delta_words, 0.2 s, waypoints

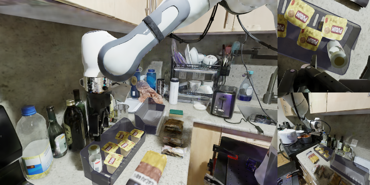R -133 309 464, 0 100 -2, -8 -2 -100, 87. Camera 487, 0 31 95, 100 -1 0

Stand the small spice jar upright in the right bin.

R left 27 down 6 tipaway 1 cw 1 open 1
